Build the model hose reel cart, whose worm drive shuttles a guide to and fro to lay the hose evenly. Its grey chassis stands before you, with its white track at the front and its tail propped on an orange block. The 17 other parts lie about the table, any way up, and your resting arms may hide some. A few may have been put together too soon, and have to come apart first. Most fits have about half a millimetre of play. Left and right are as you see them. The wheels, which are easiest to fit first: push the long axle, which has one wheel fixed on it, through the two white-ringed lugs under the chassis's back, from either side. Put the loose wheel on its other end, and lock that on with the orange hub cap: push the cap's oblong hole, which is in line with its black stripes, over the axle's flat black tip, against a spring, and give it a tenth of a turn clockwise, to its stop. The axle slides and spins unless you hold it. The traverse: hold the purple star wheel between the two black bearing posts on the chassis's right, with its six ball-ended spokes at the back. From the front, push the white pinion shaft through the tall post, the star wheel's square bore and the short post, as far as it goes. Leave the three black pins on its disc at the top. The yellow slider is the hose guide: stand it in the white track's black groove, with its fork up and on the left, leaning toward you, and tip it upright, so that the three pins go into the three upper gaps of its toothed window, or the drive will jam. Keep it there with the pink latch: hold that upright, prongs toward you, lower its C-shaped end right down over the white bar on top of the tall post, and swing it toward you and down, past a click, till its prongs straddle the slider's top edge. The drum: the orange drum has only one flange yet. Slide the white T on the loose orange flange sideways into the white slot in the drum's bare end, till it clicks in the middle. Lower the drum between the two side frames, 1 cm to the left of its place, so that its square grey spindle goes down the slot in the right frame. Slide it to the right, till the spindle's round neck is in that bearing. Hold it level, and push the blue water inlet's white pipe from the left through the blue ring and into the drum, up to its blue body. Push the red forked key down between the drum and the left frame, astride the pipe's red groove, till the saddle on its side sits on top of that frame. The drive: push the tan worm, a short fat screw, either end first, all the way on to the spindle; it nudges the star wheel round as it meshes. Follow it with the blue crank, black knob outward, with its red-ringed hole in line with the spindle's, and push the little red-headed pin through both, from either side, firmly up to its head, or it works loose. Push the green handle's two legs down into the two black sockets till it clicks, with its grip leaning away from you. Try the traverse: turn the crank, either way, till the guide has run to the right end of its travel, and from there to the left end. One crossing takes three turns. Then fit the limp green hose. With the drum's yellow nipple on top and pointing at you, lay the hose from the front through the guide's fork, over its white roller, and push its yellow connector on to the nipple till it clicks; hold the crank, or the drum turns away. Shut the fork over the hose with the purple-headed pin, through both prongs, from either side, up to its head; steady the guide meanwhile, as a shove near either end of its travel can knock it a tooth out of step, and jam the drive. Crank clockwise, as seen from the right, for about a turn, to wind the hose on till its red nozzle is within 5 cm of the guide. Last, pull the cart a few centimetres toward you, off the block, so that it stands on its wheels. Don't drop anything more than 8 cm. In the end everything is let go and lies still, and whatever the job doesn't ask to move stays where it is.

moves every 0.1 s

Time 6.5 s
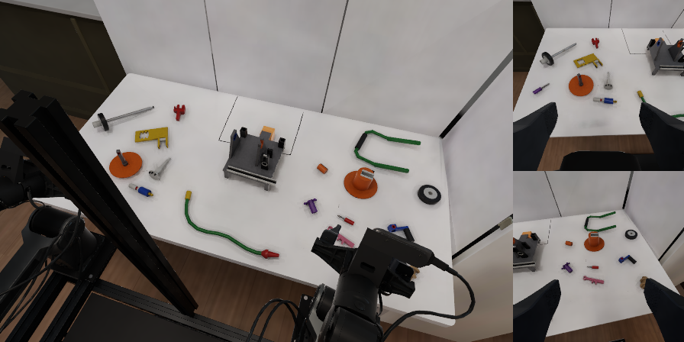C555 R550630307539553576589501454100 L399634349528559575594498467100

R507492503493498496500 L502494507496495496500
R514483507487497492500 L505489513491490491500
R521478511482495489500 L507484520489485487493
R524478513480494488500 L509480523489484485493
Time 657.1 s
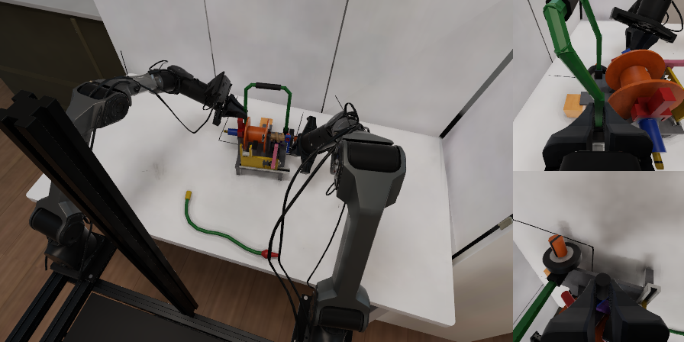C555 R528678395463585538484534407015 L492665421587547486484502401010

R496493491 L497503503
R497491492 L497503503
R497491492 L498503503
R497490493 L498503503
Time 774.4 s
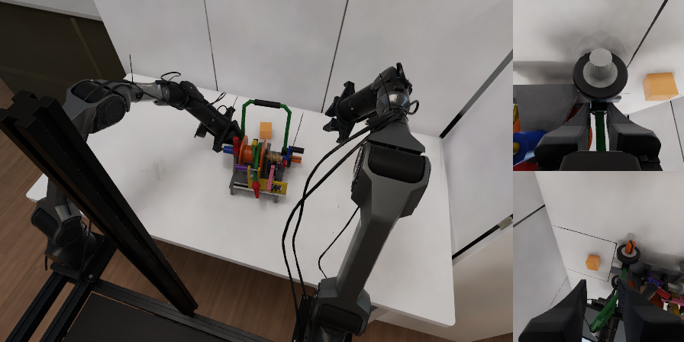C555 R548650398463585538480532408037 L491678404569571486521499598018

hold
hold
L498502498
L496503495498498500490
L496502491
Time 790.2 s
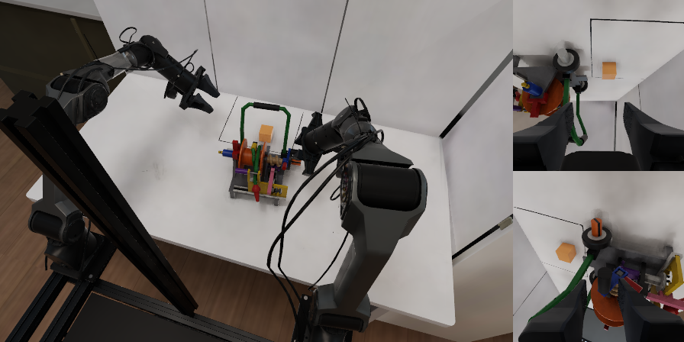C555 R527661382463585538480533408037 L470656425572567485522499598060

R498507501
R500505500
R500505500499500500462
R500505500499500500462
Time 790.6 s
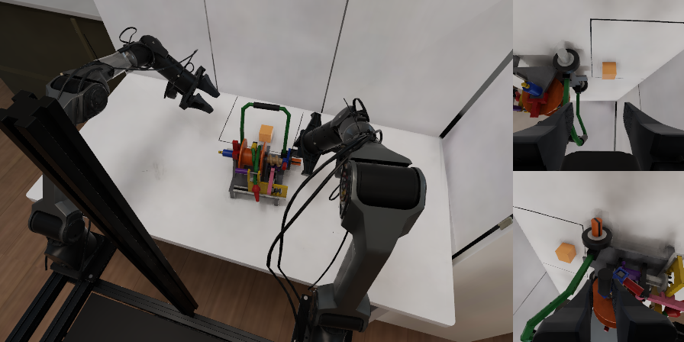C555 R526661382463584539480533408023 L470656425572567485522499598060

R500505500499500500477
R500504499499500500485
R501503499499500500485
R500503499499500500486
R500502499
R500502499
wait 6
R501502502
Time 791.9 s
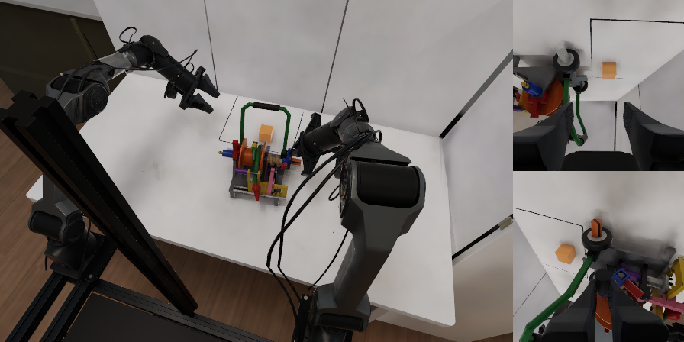C555 R526662383463585539479533408015 L470656425572567485522499598060

R503503504
R503503505
R502503505
R503503505
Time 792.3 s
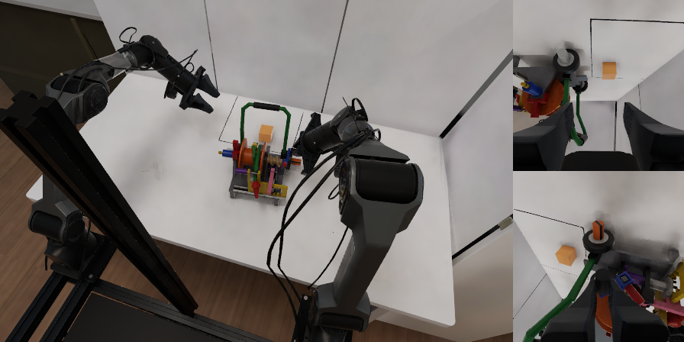C555 R527663384463585538479533408015 L470656425572567485522499598060

R502502504
R501501503
R501500502
hold
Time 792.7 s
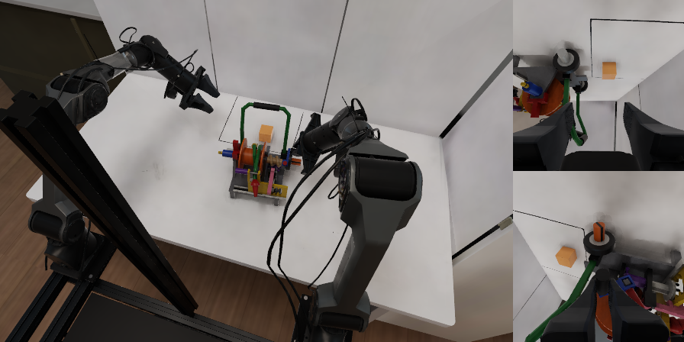C555 R527664385463585538479532408015 L470656425572567485522499598060

hold
R501498501
R501498501
R501498501
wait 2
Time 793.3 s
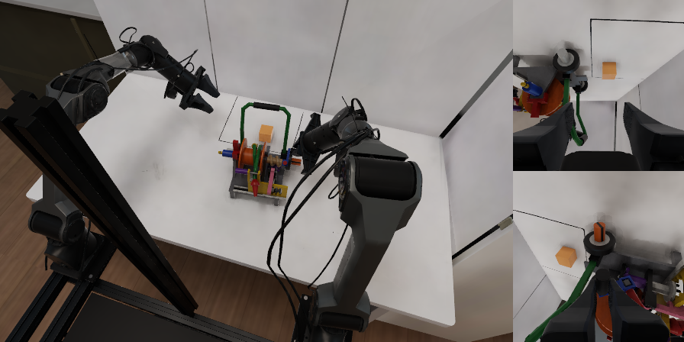C555 R527664385463585538480533408015 L470656425572567485522499598060

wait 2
R500499501
hold
R500499501500500500524
R500499501500500500524
R500499501500500500518
R500498501
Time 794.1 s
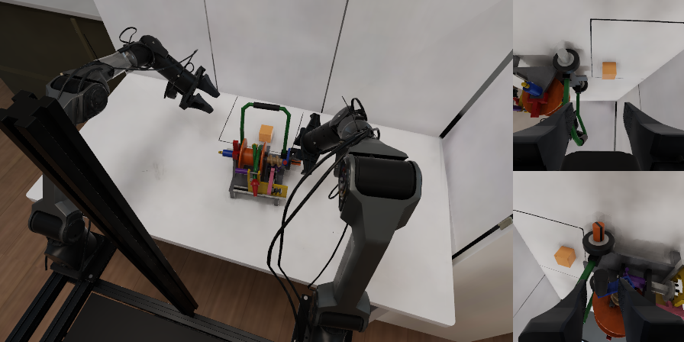C555 R527665385463585537480532407037 L470656425572567485522499598060

R500498501
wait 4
R512491496
R524484491
R522485491
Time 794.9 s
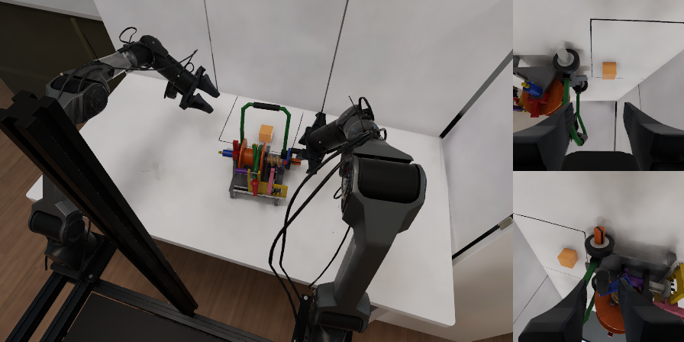C555 R530663384463585538479532408037 L470656425572567485522499598060

R522484490
R520486489
R521485489
R514489492
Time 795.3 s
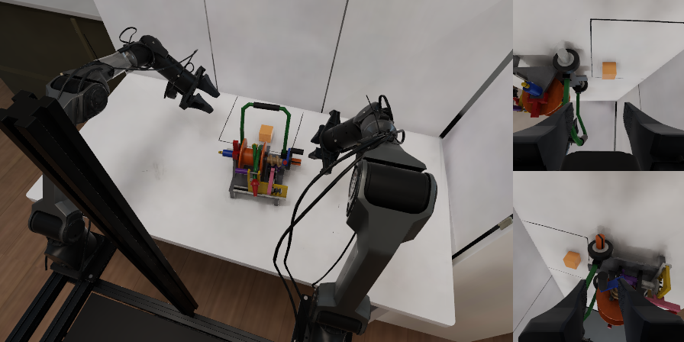C555 R538658381463585538478532408037 L470656425572567485522499598060

R511491494
R510492494
R511492494
R510492494
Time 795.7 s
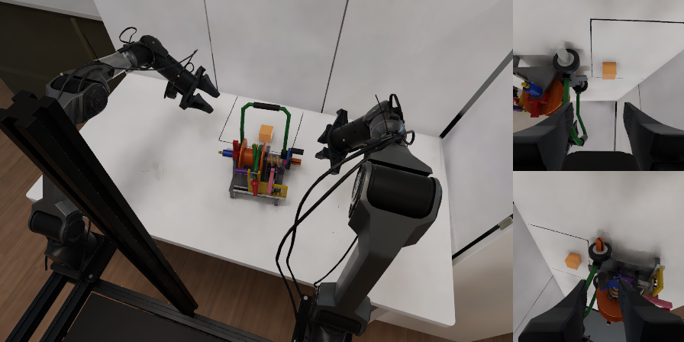C555 R542656379463585538479532408037 L470656425572567485522499598060

R508493495
R507494496
R507494496
R507494496
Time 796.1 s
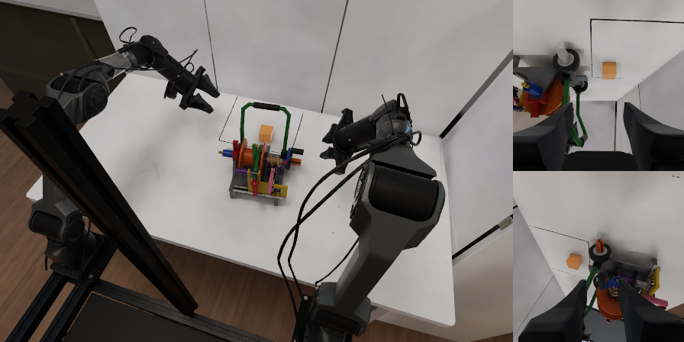C555 R544654378463585538479532408037 L470656425572567485522499598060

R505495496
R502496498
R501497498
R500498499
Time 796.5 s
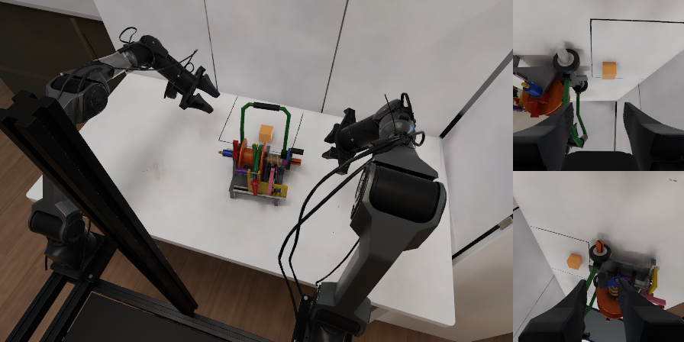C555 R545653378463585538479532408037 L470656425572567485522499598060

R500498499
R500498499
hold
hold
hold
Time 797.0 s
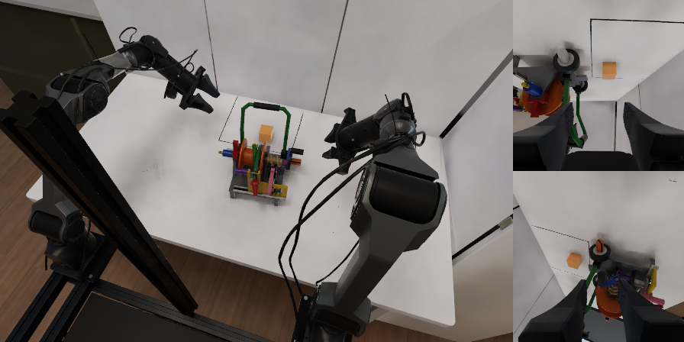C555 R545653377463585538480532408037 L470656425572567485522499598060

hold
hold
hold
hold
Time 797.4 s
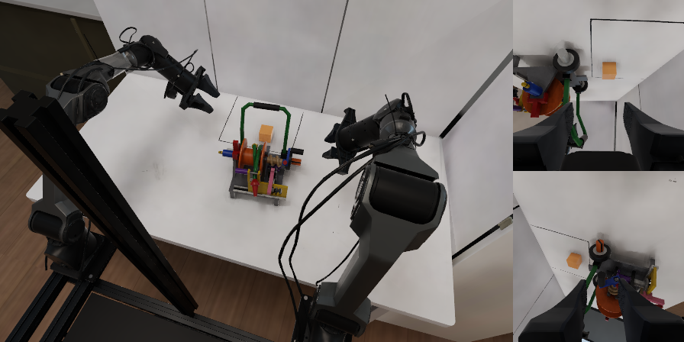C555 R545653377463585538480532408037 L470656425572567485522499598060

hold
hold
hold
hold
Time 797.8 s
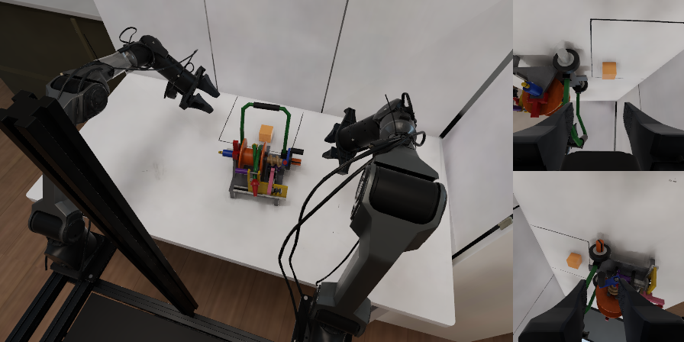C555 R545653377463585538480532408037 L470656425572567485522499598060

hold
hold
hold
hold
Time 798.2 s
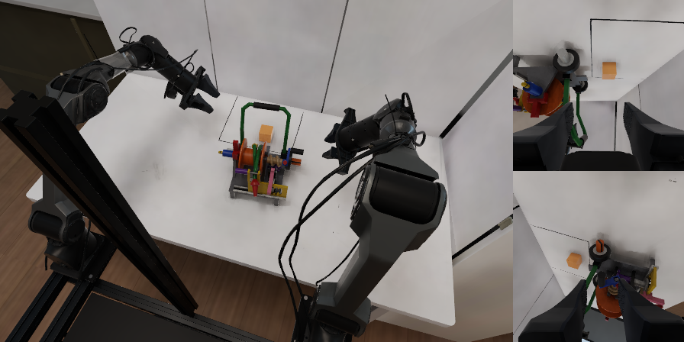C555 R545653377463585538480532408037 L470656425572567485522499598060

done
